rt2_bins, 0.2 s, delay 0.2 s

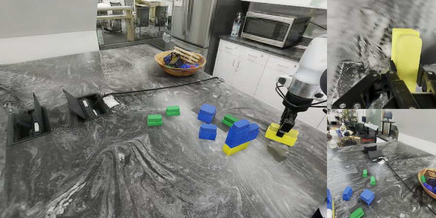R 263 -100 58, -1 1 -100, -2 100 1, 31. Camera 375 574 499, 43 -70 -57, -84 -55 4

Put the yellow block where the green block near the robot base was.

0 128 128 124 128 128 128 255
